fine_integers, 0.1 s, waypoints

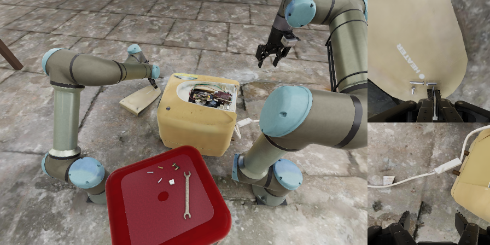R 451 -377 399, -1 0 -100, -17 99 0, 70. L 714 223 41, 6 -29 -96, 93 37 -5, 5. Camera -271 1 888, 61 1 -79, 1 -100 -1
45069,-37698,39920,2621,-31236,-36,7027,71404,22261,4071,16307,24168,-3065,451

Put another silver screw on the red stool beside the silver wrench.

45066,-37766,39898,2622,-31263,-38,6954,69187,21503,10809,16304,24183,-3063,35
